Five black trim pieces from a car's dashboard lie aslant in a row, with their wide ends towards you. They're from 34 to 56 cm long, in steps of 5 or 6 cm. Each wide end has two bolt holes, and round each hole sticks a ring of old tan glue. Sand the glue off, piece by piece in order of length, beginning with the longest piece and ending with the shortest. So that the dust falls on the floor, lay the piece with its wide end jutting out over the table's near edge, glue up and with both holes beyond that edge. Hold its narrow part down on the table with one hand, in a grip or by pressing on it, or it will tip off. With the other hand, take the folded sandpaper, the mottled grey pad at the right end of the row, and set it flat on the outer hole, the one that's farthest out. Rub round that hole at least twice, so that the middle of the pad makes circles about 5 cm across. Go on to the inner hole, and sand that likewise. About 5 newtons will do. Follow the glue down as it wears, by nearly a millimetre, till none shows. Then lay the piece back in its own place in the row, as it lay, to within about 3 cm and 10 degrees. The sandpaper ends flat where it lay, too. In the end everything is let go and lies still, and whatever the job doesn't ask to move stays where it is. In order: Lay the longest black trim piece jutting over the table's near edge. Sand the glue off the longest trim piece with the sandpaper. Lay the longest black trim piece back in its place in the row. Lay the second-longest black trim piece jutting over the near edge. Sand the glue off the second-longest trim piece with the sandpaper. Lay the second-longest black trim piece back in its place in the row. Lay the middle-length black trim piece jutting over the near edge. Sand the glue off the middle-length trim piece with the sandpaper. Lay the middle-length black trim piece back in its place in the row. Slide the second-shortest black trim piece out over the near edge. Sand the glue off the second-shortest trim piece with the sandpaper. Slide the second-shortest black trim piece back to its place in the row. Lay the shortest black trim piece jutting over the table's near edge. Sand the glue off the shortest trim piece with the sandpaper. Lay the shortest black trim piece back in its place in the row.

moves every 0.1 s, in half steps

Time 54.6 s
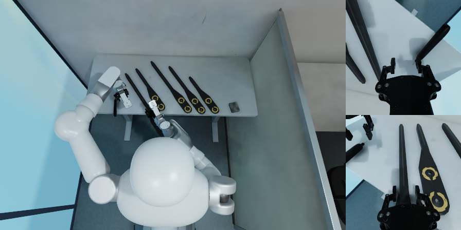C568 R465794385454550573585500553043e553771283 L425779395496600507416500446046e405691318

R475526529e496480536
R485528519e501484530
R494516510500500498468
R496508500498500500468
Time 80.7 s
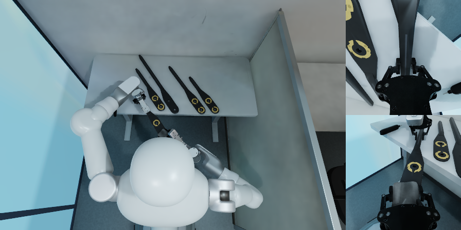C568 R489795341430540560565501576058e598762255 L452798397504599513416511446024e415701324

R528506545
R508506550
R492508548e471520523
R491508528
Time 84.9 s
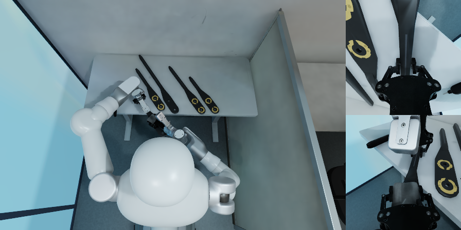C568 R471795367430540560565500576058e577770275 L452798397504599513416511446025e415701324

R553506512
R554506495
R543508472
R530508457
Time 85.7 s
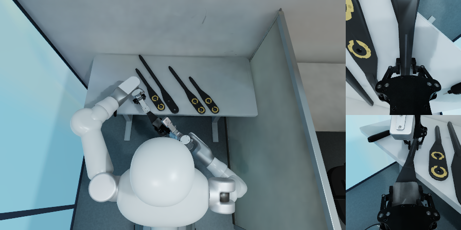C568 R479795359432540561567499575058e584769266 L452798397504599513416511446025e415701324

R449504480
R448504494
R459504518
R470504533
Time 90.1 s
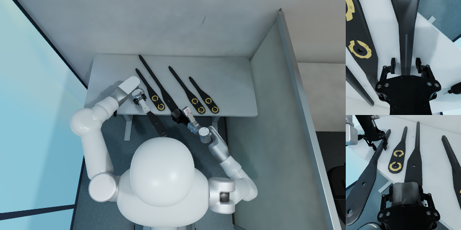C568 R513788374442542570577501564057e597761263 L452798397504599513416511447046e415701324

R642498531500520500490 L500460500
R640496531502518500490 L488442505
R646500531500520498490 L480438505500500502500
R644500529500520498490e527476471 L444444503498500506500
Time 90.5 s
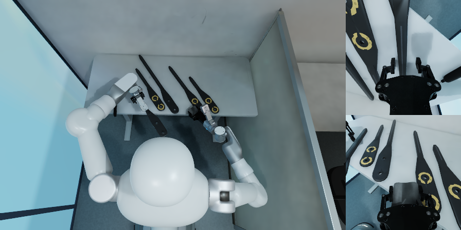C568 R541787380451542577585501553057e606755257 L449789396503599511416508447046e412696322

R644500529500520498490e521478475 L420454500496500506500
R644500531500520500490 L398458497496498508500
R646498531502520500490 L394458499496498508500
R646500531500520498490 L416466500498498508500
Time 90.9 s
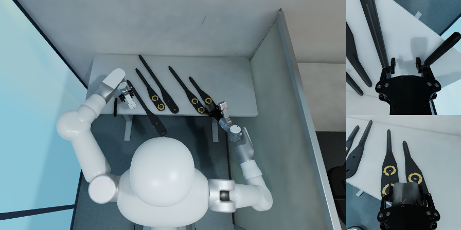C568 R570788385462542582591501542057e610750254 L430782395497600508415502447046e406693319

R644500529500518498490 L440474503
R644496531502518498490 L474484501
R646494531502520498490 L490490502
R629500528500518500490 L498494504e508492504
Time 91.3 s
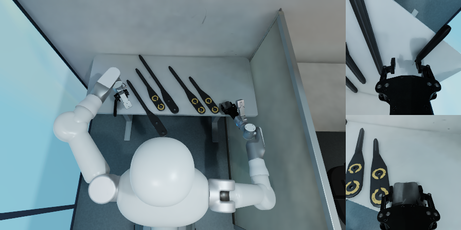C568 R597788391473543586595500530057e612747255 L425780395496600507415501447046e403692318

R611502527500516500490 L498494504e510492504
R569522519502510500490 L500492504
R531542511 L502496504
R504548502
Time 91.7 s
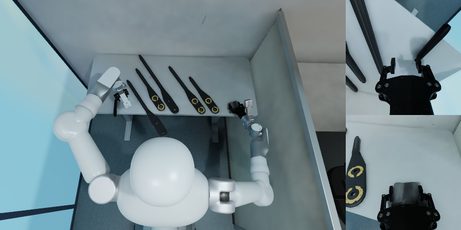C568 R610794393478543588597500525057e611748259 L425779395496600508415501447046e404691318

R502534502
R500516504500502500514
R498506504500502500514
R498504502500500500511
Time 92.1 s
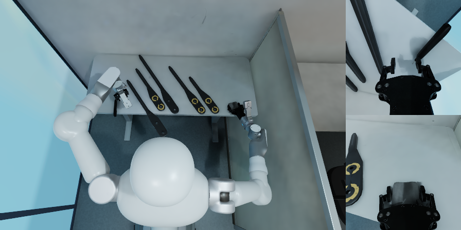C568 R610797393478542588597500524068e610749259 L425779395496600508416501446046e404691318

hold
hold
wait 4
R500480500
R500460500
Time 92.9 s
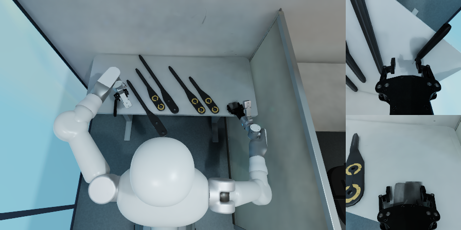C568 R609795394477543588597501525070e610749259 L425779395496600508416501446046e404691318

R488448499500500498472
R472450497500500498472
R430470491500496500481
R397490487500492500500
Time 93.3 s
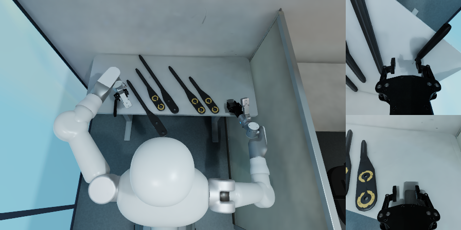C568 R600788393477543587597500526043e611748257 L425779395496600508416501446046e404691318

R369502482498490500500
R361502483498490500500
R357500483498490500500
R359500483498490500500
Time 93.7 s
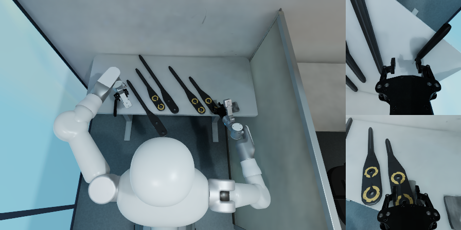C568 R573789389472545585595500532043e608753256 L425779395496600508416501446046e404691318

R357498483500490500500
R359496485500490500500
R357496483498490500500
R359494485498490500500
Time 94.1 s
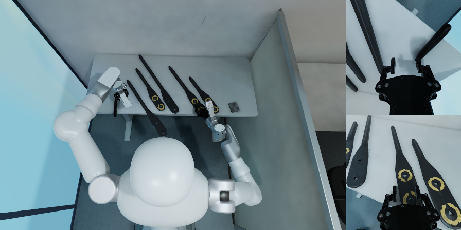C568 R545790386467547582593499538043e600760259 L425779395496600508416501446046e404691318

R357494485500490500500
R359496485500490500500e433544527
R359496483498490500500
R359494485498490502500
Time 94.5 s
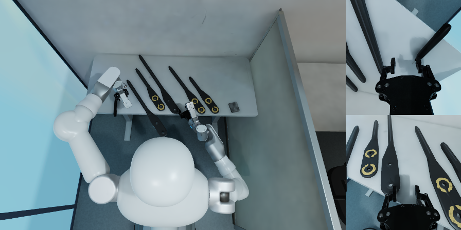C568 R521790383463548579590499543043e588768264 L425779395496600508416501446046e404691318

R359494485500490502500
R363498484498490500500
R363500482498490500500
R363498484498492500500
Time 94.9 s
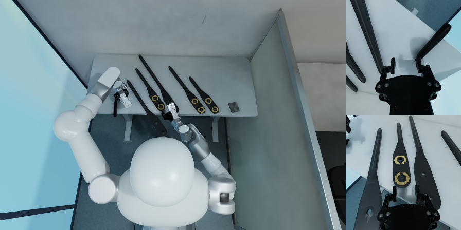C568 R489790379457549576587500549043e571773272 L425779395496600508416501446046e404691318

R367502484498492498500
R373498486498492498500
R407500490498494500500
R436498493500496500500
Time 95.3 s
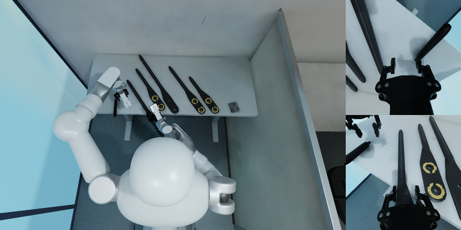C568 R467790376453550573584500554043e556773277 L425779395496600508416501446046e404691318

R474500499
R490498500
R504500504
R502498504
